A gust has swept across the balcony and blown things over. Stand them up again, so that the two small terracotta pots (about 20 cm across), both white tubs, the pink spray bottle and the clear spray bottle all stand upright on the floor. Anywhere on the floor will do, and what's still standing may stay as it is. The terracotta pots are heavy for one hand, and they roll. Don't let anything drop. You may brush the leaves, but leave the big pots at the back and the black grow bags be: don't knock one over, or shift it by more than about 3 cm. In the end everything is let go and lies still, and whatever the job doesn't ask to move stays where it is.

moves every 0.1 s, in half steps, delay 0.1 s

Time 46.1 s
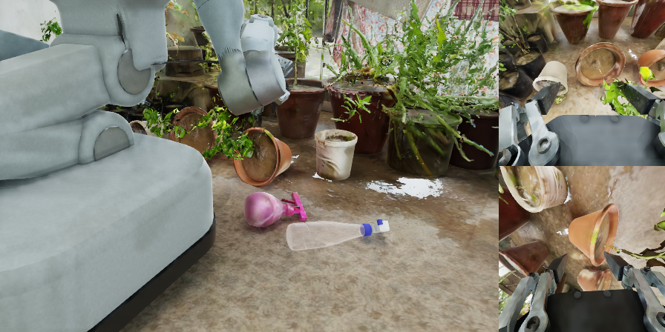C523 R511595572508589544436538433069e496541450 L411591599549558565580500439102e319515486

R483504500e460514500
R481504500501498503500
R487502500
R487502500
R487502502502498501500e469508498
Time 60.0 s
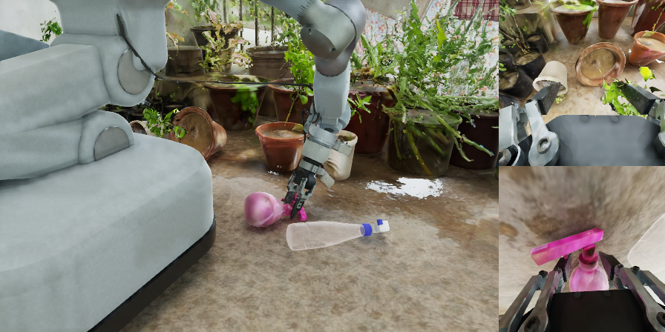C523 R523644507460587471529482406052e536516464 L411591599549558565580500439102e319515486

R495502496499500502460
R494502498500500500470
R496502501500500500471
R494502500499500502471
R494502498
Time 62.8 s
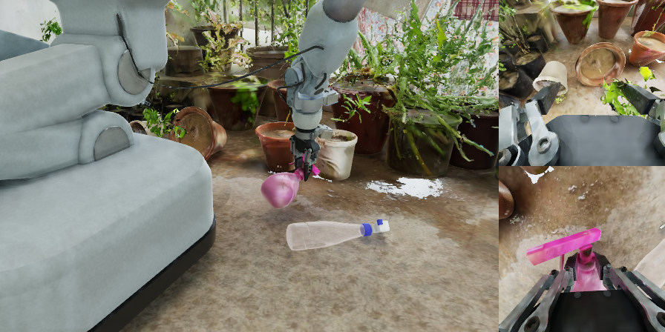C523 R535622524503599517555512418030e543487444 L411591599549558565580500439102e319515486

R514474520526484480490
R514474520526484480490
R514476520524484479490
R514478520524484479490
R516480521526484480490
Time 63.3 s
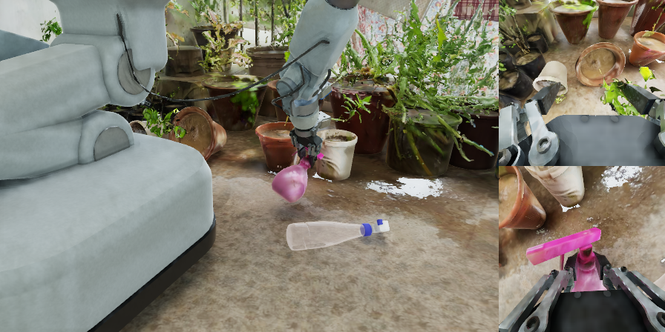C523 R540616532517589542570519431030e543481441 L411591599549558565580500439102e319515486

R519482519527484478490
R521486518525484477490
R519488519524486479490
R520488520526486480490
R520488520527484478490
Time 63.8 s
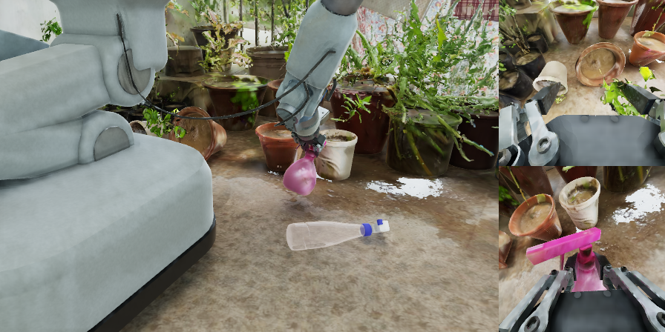C523 R545610539525571566583520447030e542482440 L411591599549558565580500439102e319515486

R523490519525484477490
R522494521527486478490
R524494521527486478490e473554486
R525498519525486477490e466562484
R531496520527488478490
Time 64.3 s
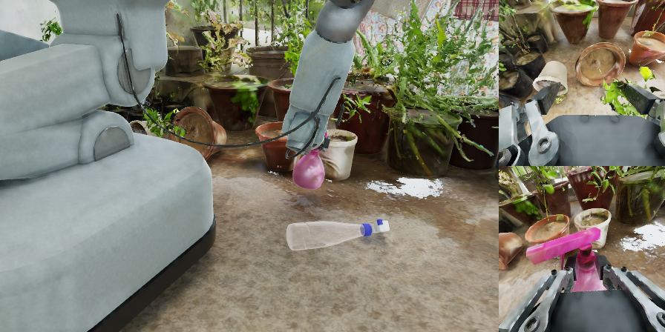C523 R548608546526549583592515463030e539492439 L411591599549558565580500439102e319515486

R533498520527488478490
R529502519522488480490
R528500516517492483490e438568478
R528502506513498488490e440558477
R522508499507500492490
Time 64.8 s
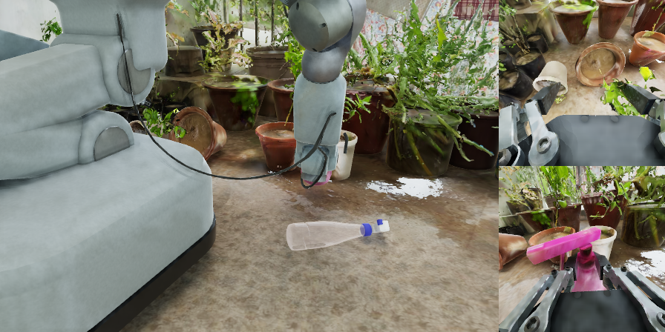C523 R551608553521525595597505477030e527510437 L411591599549558565580500439102e319515486

R519506500506500494490
R516504503506498494490
R514506503506498494490
R516506503506498494490
R515502501
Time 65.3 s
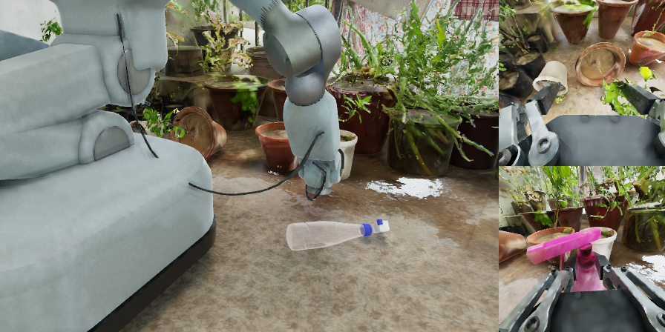C523 R553610554519520596598502480030e517520435 L411591599549558565580500439102e319515486

R514496496
R509492499e489504494
R504494499e489504494
R506494500
R504496499
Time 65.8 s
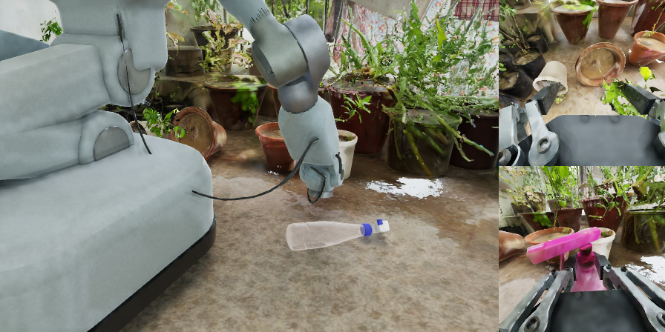C523 R554611554519518596598501480030e512524435 L411591599549558565580500439102e319515486

R504496501
R504494501
R504494501
R504494501
R504494501
R504494501
R502496501
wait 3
R503510499
R503520499
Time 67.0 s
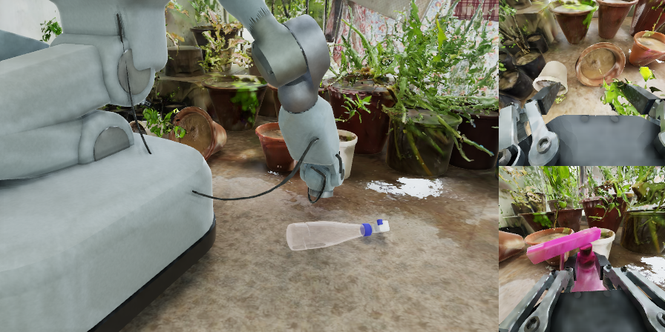C523 R554611554519518596598501480030e512524436 L411591599549558565580500439102e319515486

R499524502e466532511
R499520502e459532507
R509510499
R510510495
R502510501
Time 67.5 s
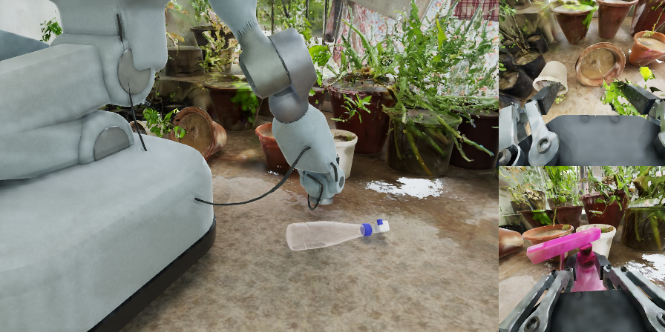C523 R555615553519518596598500480030e506530438 L411591599549558565580500439102e319515486

R499512504e465524509
R499514504e459528509
R503514499
R499514496
R498514495
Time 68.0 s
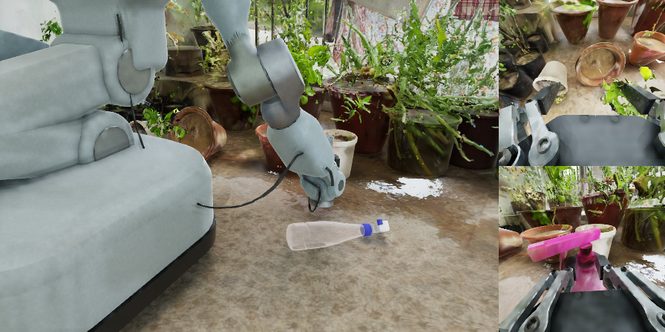C523 R555616554520516597598500480030e502533440 L411591599549558565580500439102e319515486

R496514494
R496514494
R496514494
R496514494
R496512494
R496512494
R496512494
R496512494
R496512494
R496512494
R496512494
R496512494497500503519
R496512494497500503519
R496512494497500501516
R496504499500500500505
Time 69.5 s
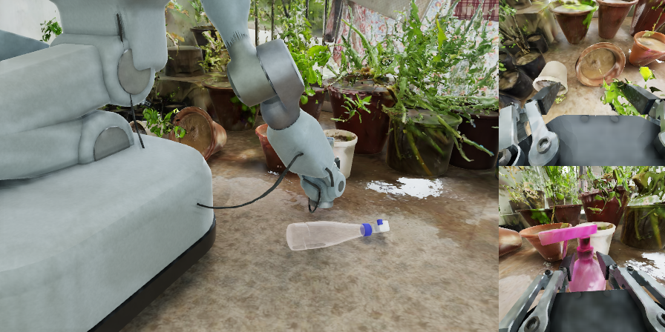C523 R555617554520518596598501480044e501534440 L411591599549558565580500439102e319515486

R496502501
hold
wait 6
R495494473
R488488443
R488490421
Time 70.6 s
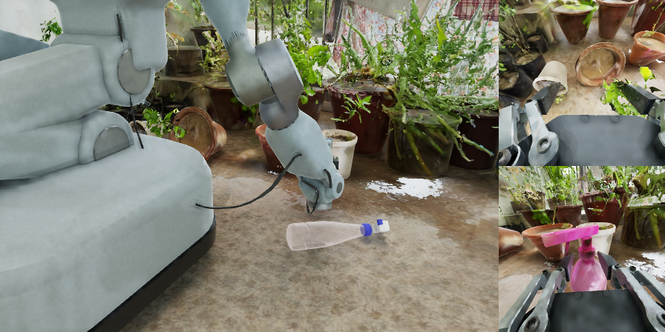C523 R554617551520517597598501480047e500533438 L411591599549558565580500439102e319515486

R491494448e462494470
R496496456491508507500e450488455
R503490450484518516500
R501488443478518520508
R498490453477516522508
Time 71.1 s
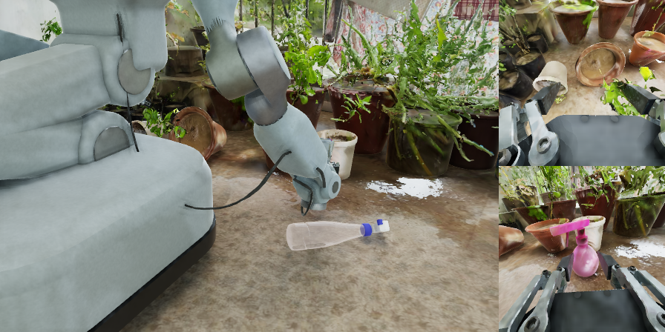C523 R553617536525528593596506472048e493526426 L411591599549558565580500439102e319515486

R500490458479518522514e478450448
R503492456479518522511e478454454
R507492456479520522515
R509492457477520522511
R508494458477518522507
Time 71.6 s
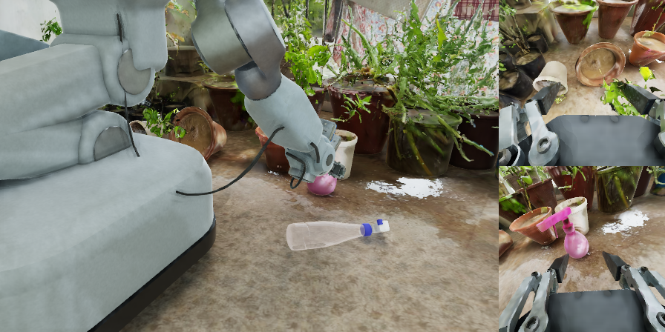C523 R554617524533552579586518452067e490514413 L411591599549558565580500439102e319515486

R508494458477518522500
R511494457477518522500
R510494459477518522500
R515496459478518520500
R514496460478518520500
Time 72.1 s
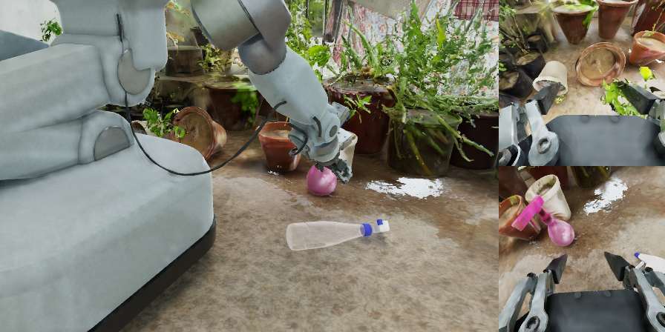C523 R556618512532574559571523434071e491505408 L411591599549558565580500439102e319515486

R515498459477520522500
R516498461477520522500
R518498460477518522500
R522498463478518520500e554478511
R523498464478518520500e566472513
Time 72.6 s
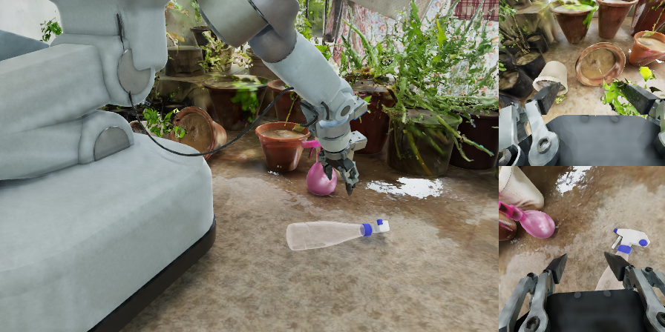C523 R558619500523590537552520417071e495503409 L411591599549558565580500439102e319515486

R517504457476516521500
R516508455476520521500
R522504463478520520500e565482527
R519500483490512511500e567460520
R519504477487508508500
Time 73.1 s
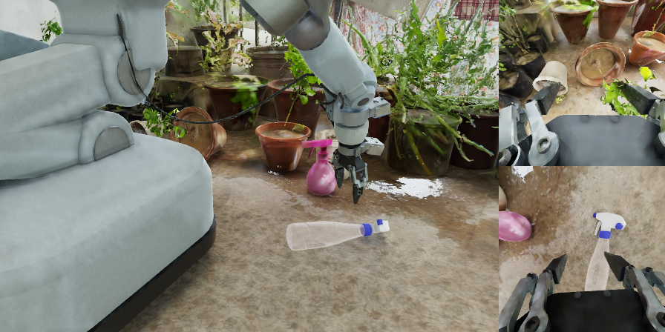C523 R559621490509598517535513407071e507500413 L411591599549558565580500439102e319515486

R501514466484510516500
R511510474485510512500e558470529
R515502488492506506500e559456525
R508506484492504506500
R498514480490506509500
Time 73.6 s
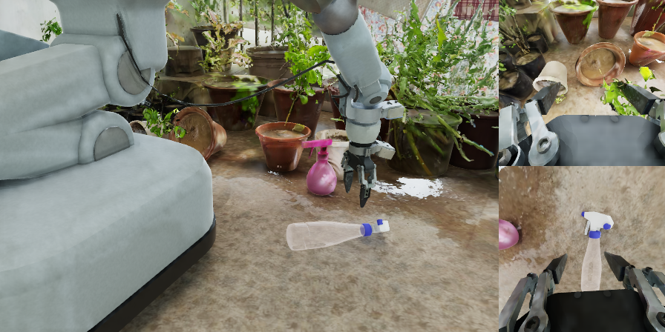C523 R563621486502600506527505404071e521493419 L411591599549558565580500439102e319515486

R505512487491506507500e544474531
R510506495494506504500e552464533
R508508488492504506500
R502510488493506508500
R508506496494504504500e531482526
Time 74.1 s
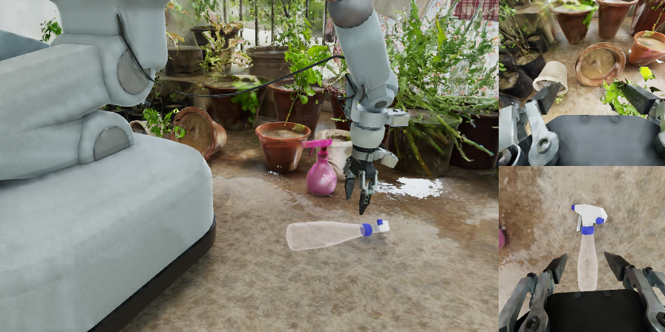C523 R562625481493600498520500402071e529489425 L411591599549558565580500439102e319515486

R508502501e529476521
R507498498
hold
hold
hold
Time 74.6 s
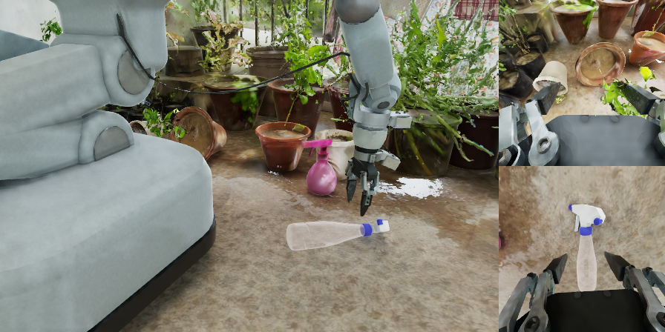C523 R562625481492600496519498402071e533487428 L411591599549558565580500439102e319515486

R500526500
R497550497502502501500
R492546497e502524513
R498534499e510510519
R504528499
R498532499
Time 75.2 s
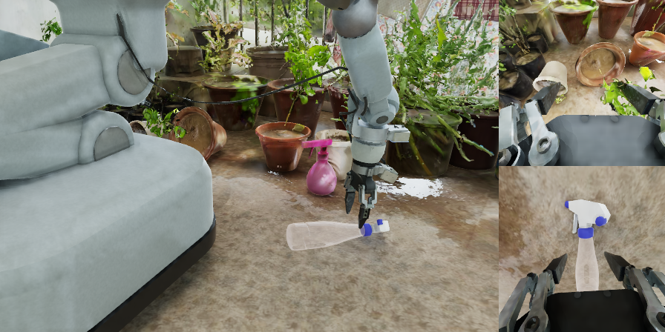C523 R562633480492600497519499402071e532492430 L411591599549558565580500439102e319515486

R497526501
R499520504e510504514
R501516504e516496516
R503512499
R502512501
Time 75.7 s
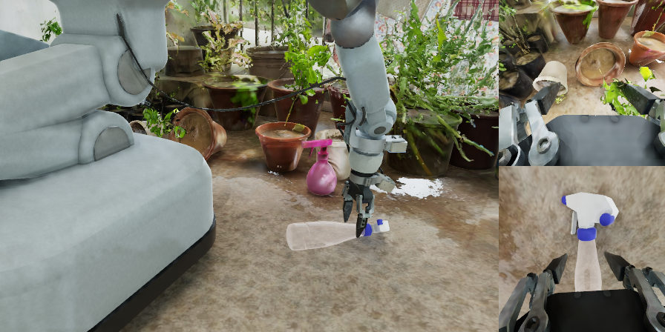C523 R561640480492600497518499402071e532496432 L411591599549558565580500439102e319515486

R499512502
R497514501e509500512
R499510502e512494513
R504502499498500499460
R504498501500502500460
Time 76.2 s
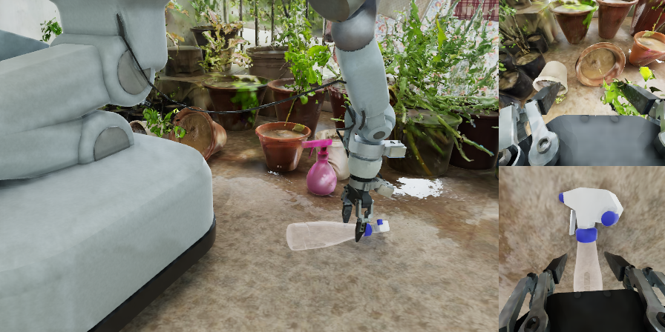C523 R561643480492600497518499402067e533497434 L411591599549558565580500439102e319515486

R502498501501502498460
R501500503501500498460
R499500502500500500460
R501500503500500500460
R499500502500500500460
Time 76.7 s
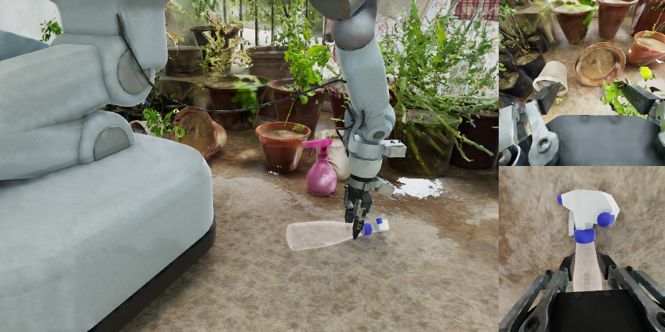C523 R561642480492600497517499402041e534495434 L411591599549558565580500439102e319515486

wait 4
R511462504500502489490
R522426504500504477490
R530414506499502468490
R521428505497504467490
R513444505499506468490
R521448507499504466490
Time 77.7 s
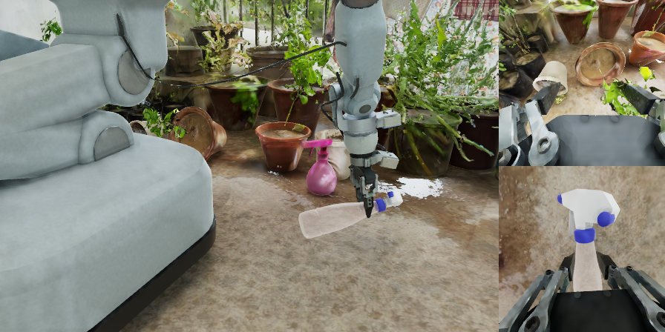C523 R570626481518598496510494401041e540478434 L411591599549558565580500439102e319515486

R521452505498504465490
R523454506498506465490
R525458509499506466490
R525462509499506466490
R525464509500508464490
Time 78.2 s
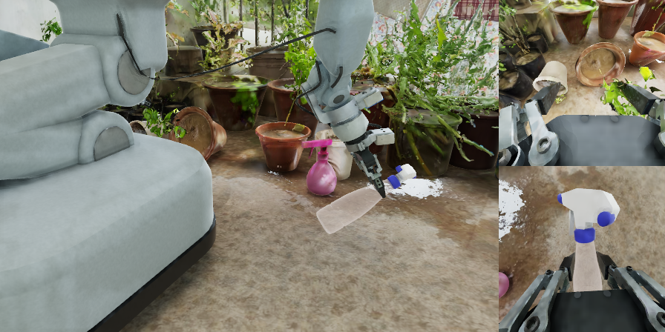C523 R579614482549587492502490401041e541474436 L411591599549558565580500439102e319515486

R528462512500508464490
R529466513500508464490
R532468511500508464490e459578477
R533474509502510465490e452586479
R534474506503510463490
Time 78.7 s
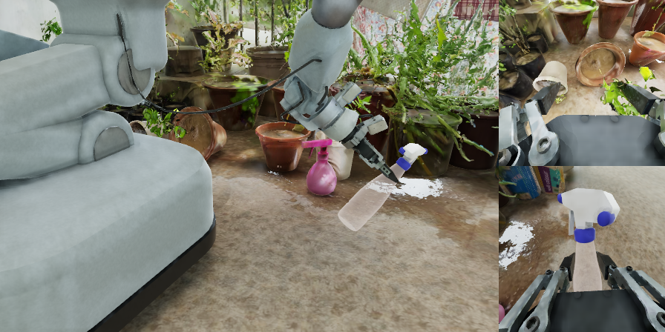C523 R587605484575565487492490401041e533490431 L411591599549558565580500439102e319515486

R538476507501510462490
R536482506498510463490e444596503
R536486506499508461490e430602507
R534490499501510462490
R525496496499508478490
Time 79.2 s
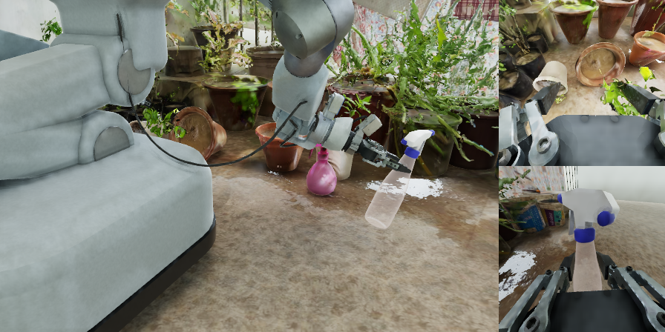C523 R594600486590539482483494402041e521511430 L411591599549558565580500439102e319515486

R523498502498506480490e452558517
R526492505500506475490e438568520
R520502497502508477490
R518496496498504487490
R515500501499502491490e461534514
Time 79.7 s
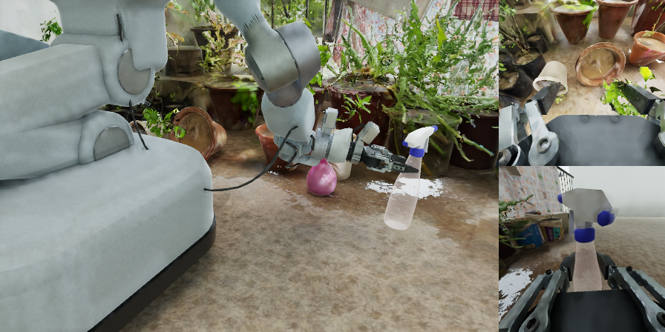C523 R600599486595519477477498403041e509526436 L411591599549558565580500439102e319515486

R511504504500502489490e447542517
R510510495500506489490
R515506493500504489490
R518500502500502489490e465532528
R511502504499500491490e453534524
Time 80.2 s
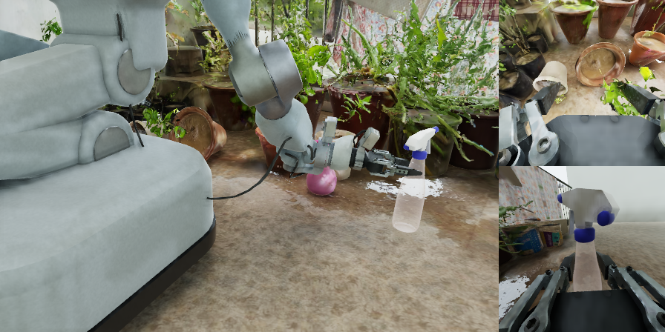C523 R603600486596510475475500403041e501534441 L411591599549558565580500439102e319515486

R504504495
R506496494
R506494502
R505494504
R505494504
R505494504
R505494504
R505494504
R503496503
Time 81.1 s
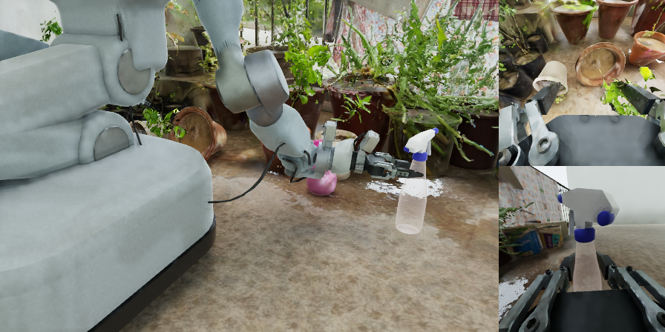C523 R603601486596508474474500403041e496538444 L411591599549558565580500439102e319515486

R504496501
hold
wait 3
R500508500
R500514500
R497518501e464520517
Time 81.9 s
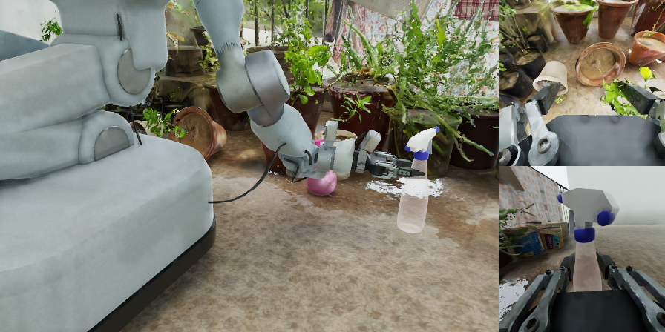C523 R604601486596507474474501403041e496539444 L411591599549558565580500439102e319515486

R496516501e455524518
R496516492
R501512492
R498514499
R497510501e478512514
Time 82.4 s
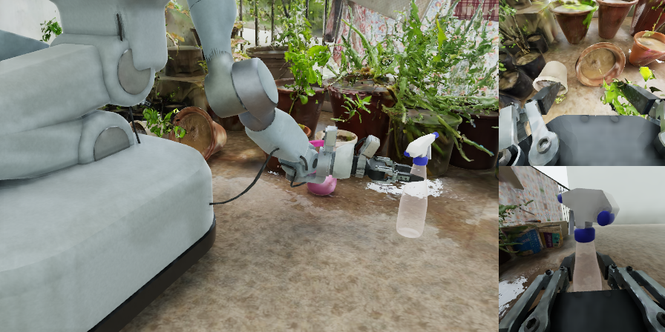C523 R604604486596507474474501403041e491542447 L411591599549558565580500439102e319515486

R497504501e478510509
R498502495
hold
hold
hold
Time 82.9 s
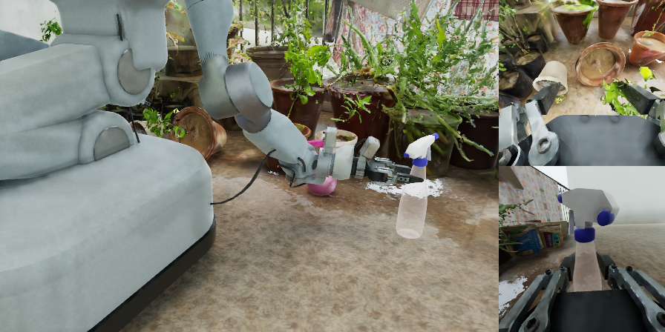C523 R604605486596507474474501403041e488543449 L411591599549558565580500439102e319515486

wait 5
R500502500500500500532
R500500500500500500532
R500500500500502500528
R500502500499502502511
hold
hold
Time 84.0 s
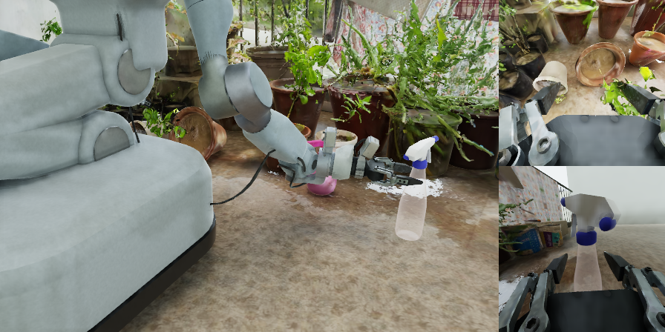C523 R604605486596507474474500403071e487543449 L411591599549558565580500439102e319515486

hold
hold
R470500506
R442496515
R422500521
R447504513e445510500
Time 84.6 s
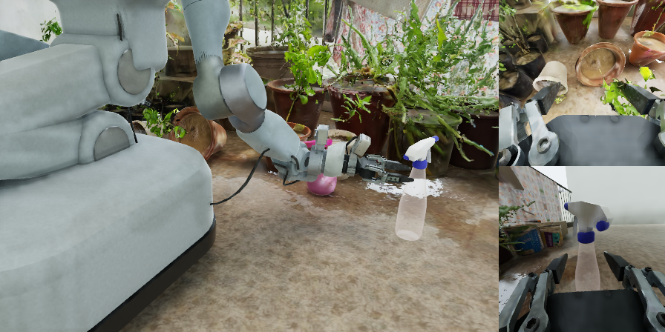C523 R597604488596507473473500404071e484544448 L411591599549558565580500439102e319515486

R454488511e442506496
R447472505
R438464512
R442438513
R446410515e444482461
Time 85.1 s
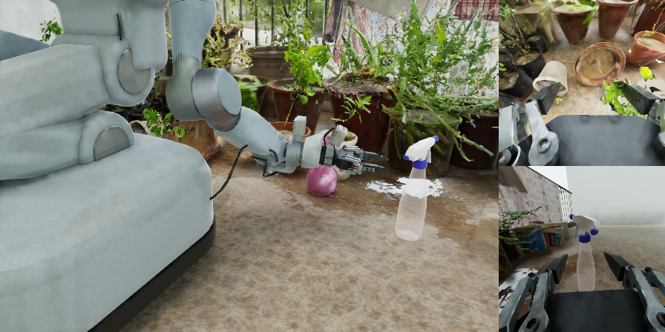C523 R583598491596508473473500404071e472544445 L411591599549558565580500439102e319515486

R460390511e448478460
R469386504
R485380501
R493380502
R528392493e495486477
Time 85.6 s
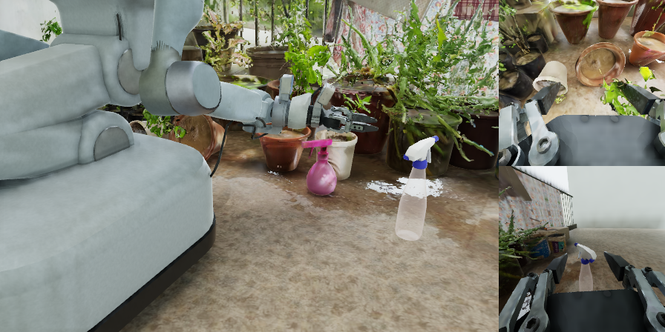C523 R576571493596508473473499404071e464539436 L411591599549558565580500439102e319515486

R557406484e509492486
R572416477
R574418477
R545450488
R516478497
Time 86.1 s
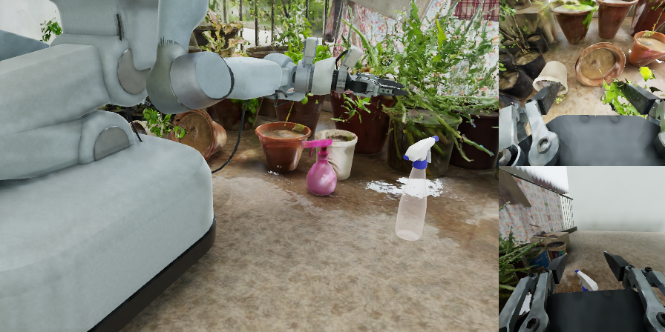C523 R589551490596508473473500404071e468537432 L411591599549558565580500439102e319515486

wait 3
L499498502e500500500
L499496508499496496500e501502503
L498492516498490489500e501506504
L497486527497484484500e502508507
L492486533496480482500e504512508
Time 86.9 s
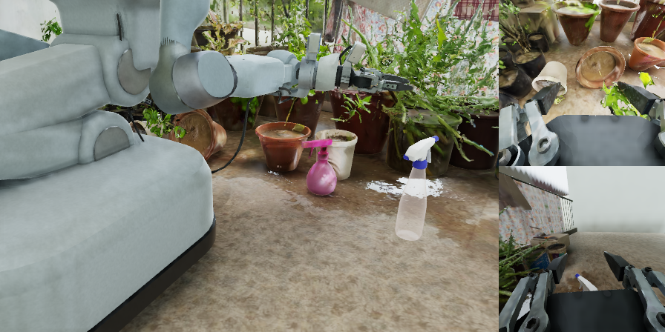C523 R590549489596508474473500404071e470536432 L411590600550557566581496442102e320515486

L490484541495478477500e505514510
L483484547494474475500e504516512
L478486550492468474500e504516514
L474488550490466473500e505518515
L472494549489466471500e505518515
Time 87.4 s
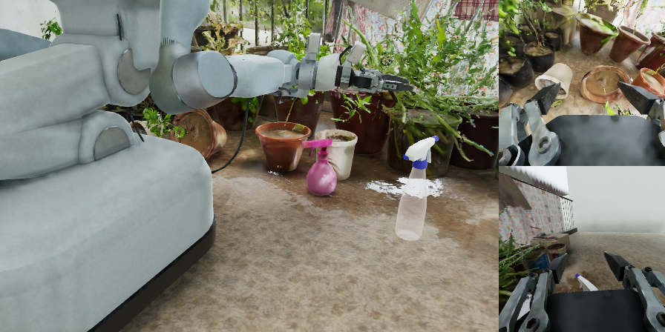C523 R590549489596508474474500404071e470536432 L408586611544550574590471466102e321519489

L464500549487464470500e505518517
L459508545484462469500e505518517
L458512540482460468500e507518517
L458518534481460470500e507518517
L463526527480464472500e507518517
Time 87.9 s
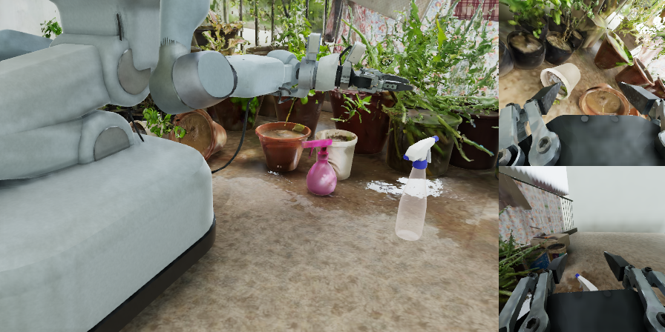C523 R590549489596508474474500404071e470536432 L399588621532551580582443504102e322523493

L465530520478466473500e507516517
L469532515477466475500e507516517
L475532510477470475500e507516517
L482532502478474477500e505514515
L483530500481476483500e504512514
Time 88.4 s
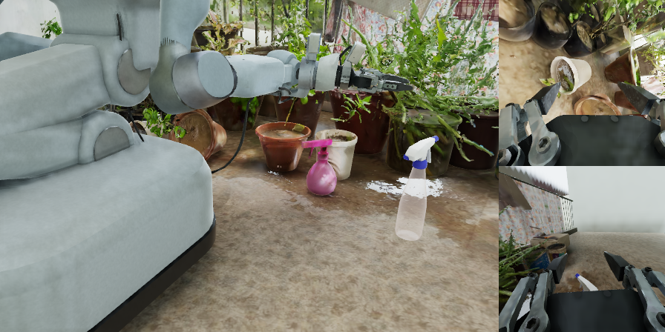C523 R590549489596508474474500404071e470536432 L392596624522562576560430539102e324526497

L492526497483480483500e504510512
L495522496486484486500e503508510
L494516498489488490500e502506507
L497510501494494494500e501504504
L497502503e501502503
